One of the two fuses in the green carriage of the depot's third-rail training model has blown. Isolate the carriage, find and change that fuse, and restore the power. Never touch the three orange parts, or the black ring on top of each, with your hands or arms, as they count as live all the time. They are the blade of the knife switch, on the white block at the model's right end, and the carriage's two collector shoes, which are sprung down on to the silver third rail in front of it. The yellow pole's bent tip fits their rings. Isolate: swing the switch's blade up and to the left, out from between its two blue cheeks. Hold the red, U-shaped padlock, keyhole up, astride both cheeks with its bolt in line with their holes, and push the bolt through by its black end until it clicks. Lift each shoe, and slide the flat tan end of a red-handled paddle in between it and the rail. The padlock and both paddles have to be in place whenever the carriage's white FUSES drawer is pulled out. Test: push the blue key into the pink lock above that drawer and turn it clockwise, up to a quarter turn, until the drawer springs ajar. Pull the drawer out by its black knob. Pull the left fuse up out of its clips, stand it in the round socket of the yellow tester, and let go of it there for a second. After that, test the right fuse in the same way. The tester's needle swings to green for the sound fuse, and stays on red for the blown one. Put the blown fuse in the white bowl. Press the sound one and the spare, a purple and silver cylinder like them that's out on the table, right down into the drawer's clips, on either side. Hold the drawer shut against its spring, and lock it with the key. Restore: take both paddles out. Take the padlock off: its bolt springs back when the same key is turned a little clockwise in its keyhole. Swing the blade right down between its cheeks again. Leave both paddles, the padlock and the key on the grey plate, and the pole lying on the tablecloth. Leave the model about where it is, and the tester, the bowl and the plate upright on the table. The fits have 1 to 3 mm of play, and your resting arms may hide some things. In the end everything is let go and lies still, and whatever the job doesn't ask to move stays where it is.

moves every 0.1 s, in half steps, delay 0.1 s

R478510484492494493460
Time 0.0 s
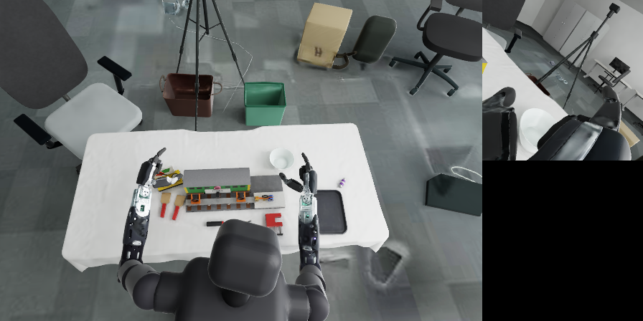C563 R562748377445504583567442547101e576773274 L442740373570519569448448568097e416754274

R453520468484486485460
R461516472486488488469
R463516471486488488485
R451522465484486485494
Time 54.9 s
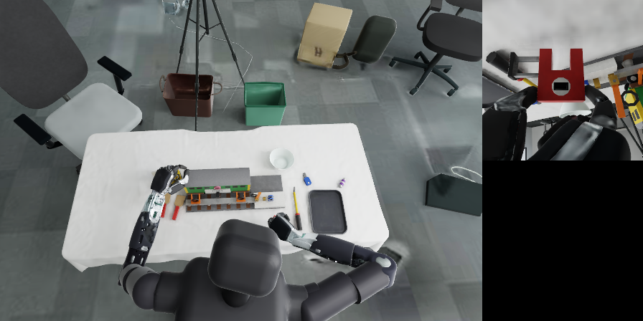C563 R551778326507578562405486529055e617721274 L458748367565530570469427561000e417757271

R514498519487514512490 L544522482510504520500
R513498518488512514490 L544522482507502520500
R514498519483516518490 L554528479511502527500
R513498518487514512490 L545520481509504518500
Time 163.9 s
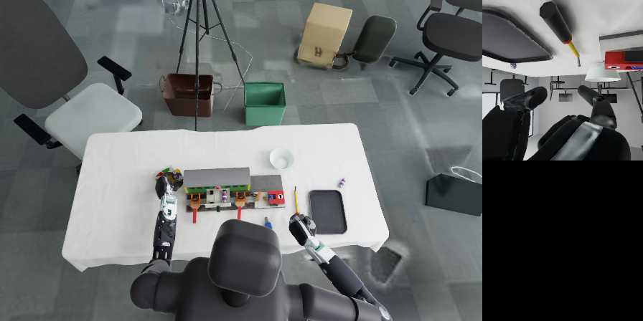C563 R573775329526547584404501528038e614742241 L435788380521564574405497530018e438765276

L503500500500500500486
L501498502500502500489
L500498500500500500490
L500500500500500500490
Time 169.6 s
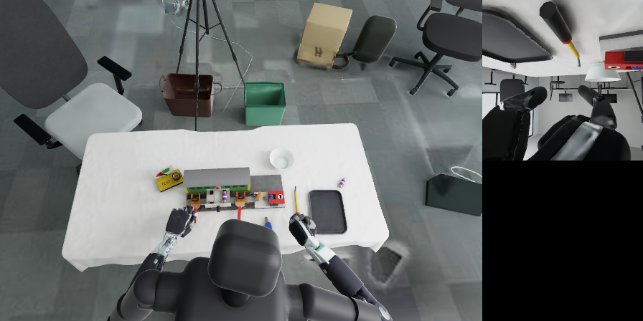C563 R573775329526547584404501528039e614742241 L460778333520572567503431573017e416754240

L522502493503526528490
L522504493501526527490
L522504493501526527490
L524504495503528528490
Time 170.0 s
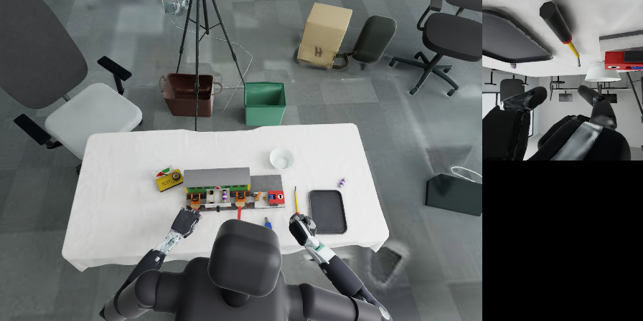C563 R573775329526547584404501528039e614742241 L465780332517575564531435569017e411751246

L524504495503528528490
L521504494502526529490
L521504494502526529490
L522504493503526528490
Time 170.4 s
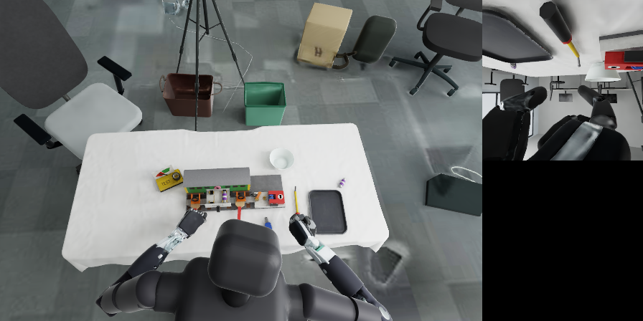C563 R573775329526547584404501528039e614742241 L470781330514578561556443560017e407749253

L524504495502526526490
L524506495501528527490
L522506496503526528490
L521506494503526528490
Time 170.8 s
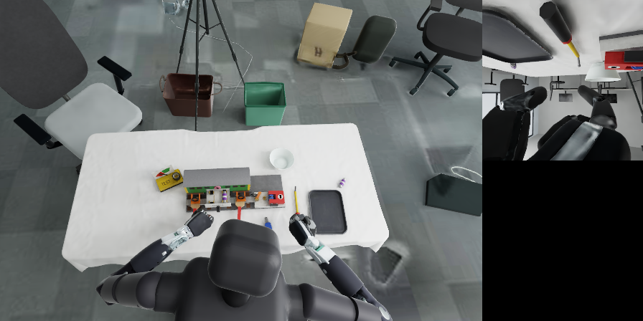C563 R573775329526547584404501528039e614742241 L475783328509580559579458544017e406748262

L522508493501526527490
L522508496503526528490
L522508496503526528490
L524508495502526526490
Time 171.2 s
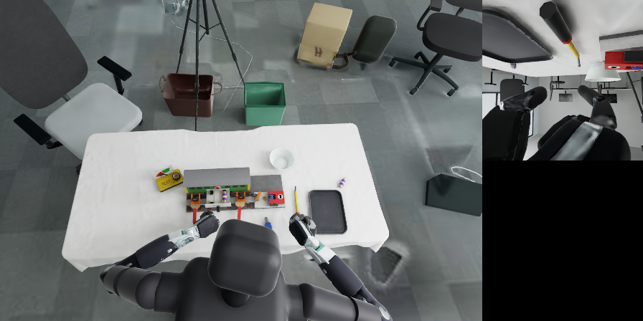C563 R573775329526547584404501528039e614742241 L480785326504581558593476527017e407748271

L525508496502526526490
L525510496503526528490
L525510496503526528490
L526516495502526526490
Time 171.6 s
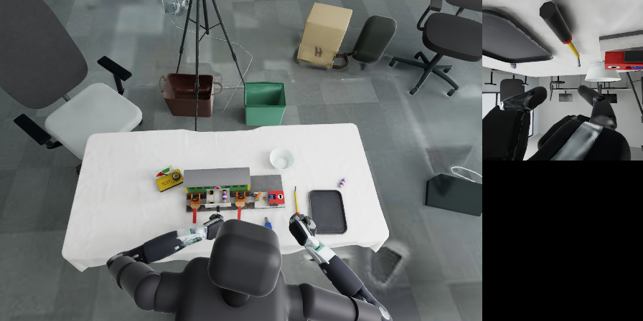C563 R573775329526547584404501528039e614742241 L484787324499581558599493511017e410748278

L526520495502526526490
L516512498501516514490
L507514502501506504490
L501520502
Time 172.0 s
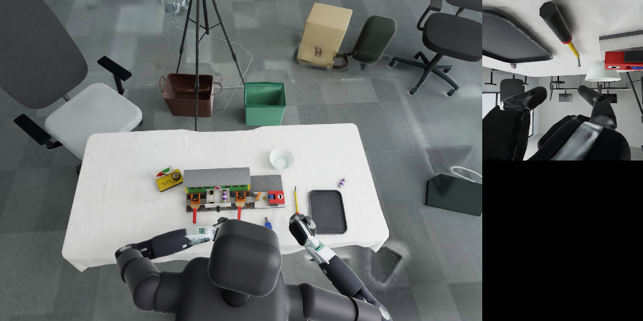C563 R573775329526547584404501528039e614742241 L488791323497581559600507496017e414749284

L501520502
L501516502501502502490
L501514502
L503510500
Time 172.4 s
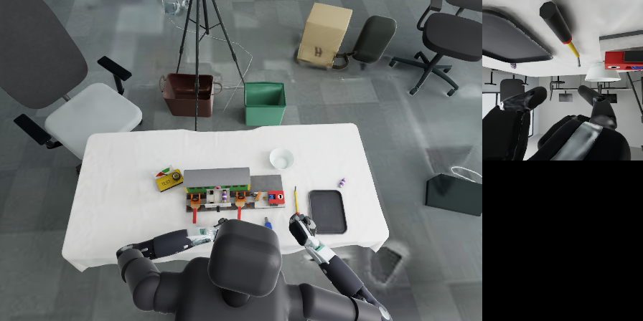C563 R573775329526547584404501528039e614742241 L488795323496581559600508495017e415750284

L501510502
L501510502
L501510502e506508491
L500508500e506508491
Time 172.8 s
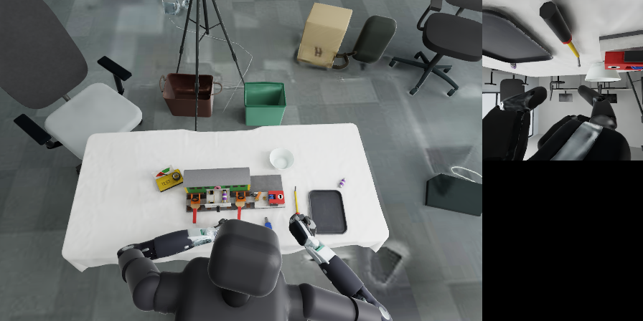C563 R573775329526547584404501528039e614742241 L488796323496580559600508495017e416750284

L498506501500498500526
L498502501500500500526
L498500501500500500513
L498500501500500500505
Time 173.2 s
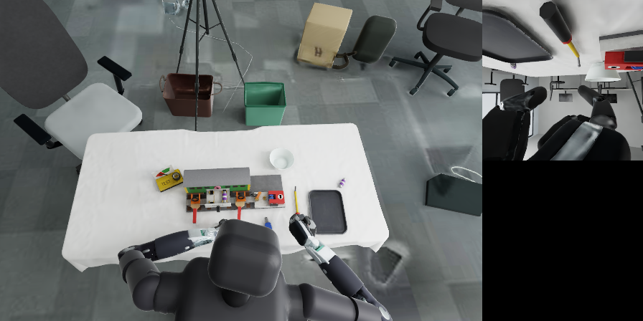C563 R573775329526547584404501528039e614742241 L489797323497580559600508495028e416751283

hold
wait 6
L500466503
L500434503
L504416519492500496496
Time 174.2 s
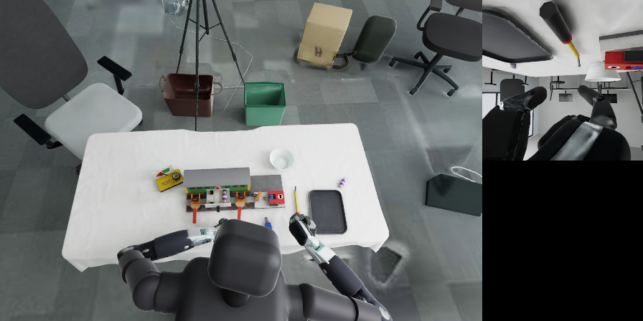C563 R573775329526547584404501528039e614742241 L488791323496581559600508495028e416750285

L506412538485500494500
L508408557485498494500
L510412563485498494500e508444580
L512432566494498499500e507432585
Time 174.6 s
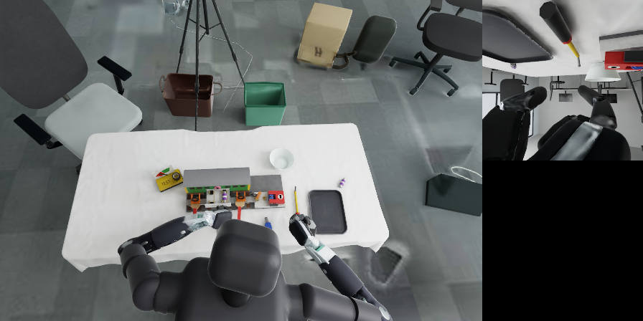C563 R573775329526547584404501528039e614742241 L489776331499588548600504495028e417747290

L508450570504498509500
L509466556503498508500
L508478534e509458538
L508500527504496502500e503460530
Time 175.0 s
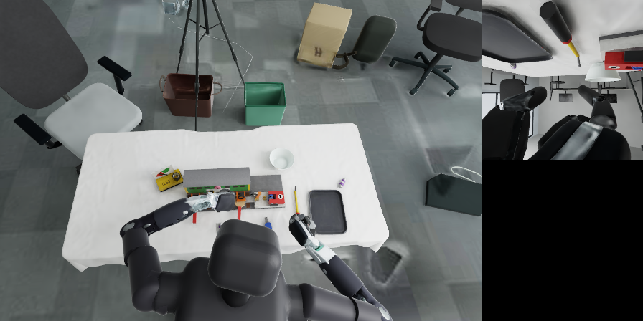C563 R573775329526547584404501528039e614742241 L491767342496588547600506497028e420738303

L501512532508494504500
L505514526508494501500
L506512518506496501500e505480516
L506510515506498501500e504472519
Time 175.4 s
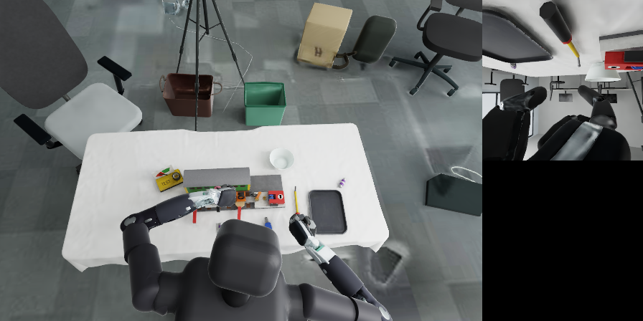C563 R573775329526547584404501528039e614742241 L492769348493586551600507502028e421733307

L502506516507498502500
L503506510
L503506508503498500500
L504506509e506486511
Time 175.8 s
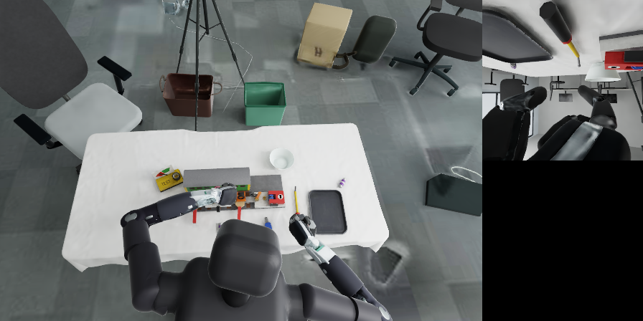C563 R573775329526547584404501528039e614742241 L491770351491584554600508504028e421730309

L504506509503498500500e504482512
L500502510
L501502504
hold
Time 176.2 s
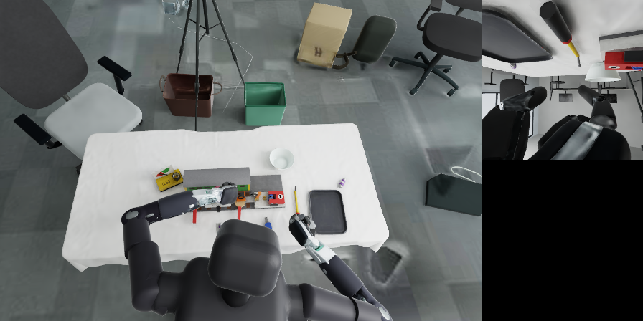C563 R573775329526547584404501528039e614742241 L492771352490583555600508505028e422729310

hold
hold
L501522502
L502542503
L503540500
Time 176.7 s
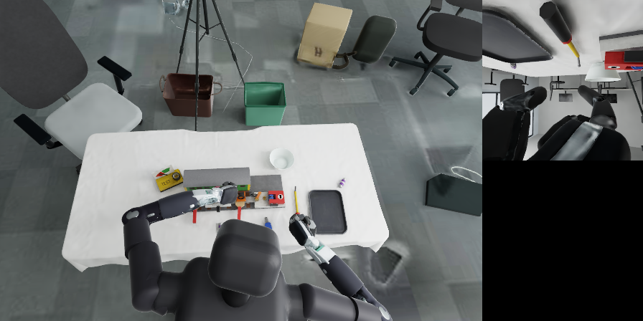C563 R573775329526547584404501528039e614742241 L492774353490583556600508505028e422730310

L502530499
L499526498
L500526497
L500516497500498500486
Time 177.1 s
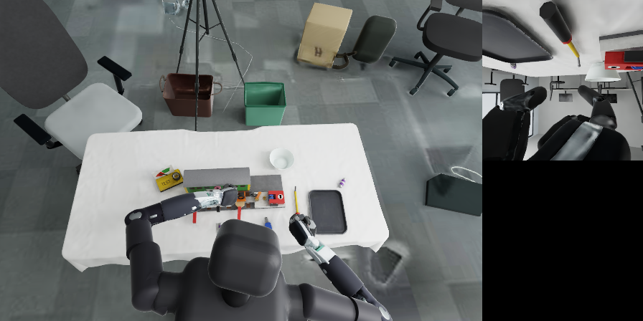C563 R573775329526547584404501528039e614742241 L492780354490583555600508505028e424732309

L500506497500500500486
hold
hold
hold
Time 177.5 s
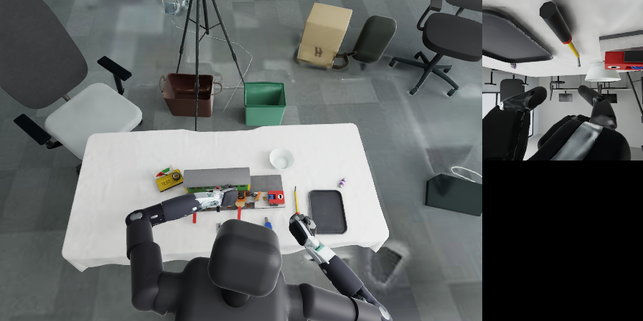C563 R573775329526547584404501528039e614742241 L492781354490583556600508506017e424733309

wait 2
L502502499498500501486
L502502499498500501486
L502502499500500500489
L502502499500500500489
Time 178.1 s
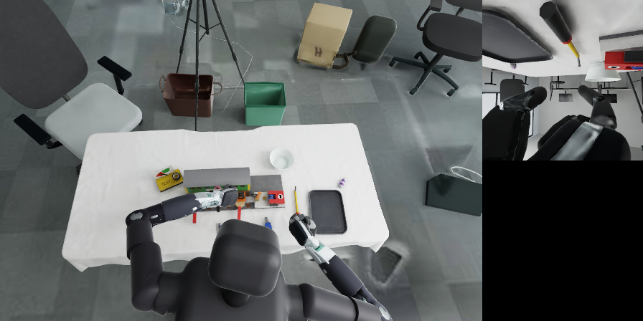C563 R573775329526547584404501528039e614742241 L492781354490583556599508506017e424732309

L502500499500500500489
L502486499
L502474499
L502464499
L503462500e493472510
L502462503e494470512
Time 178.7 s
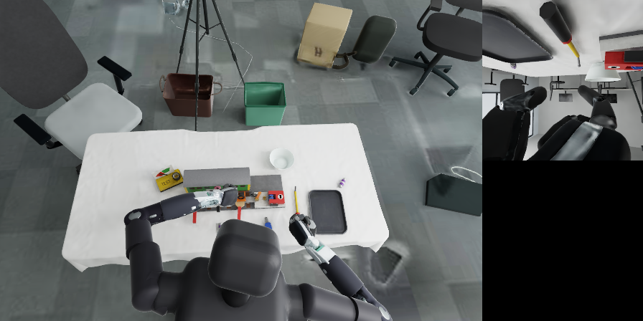C563 R573775329526547584404501528039e614742241 L492776352490583554600508505017e423730310

L499460506
L498474504
L499488506
L501494504
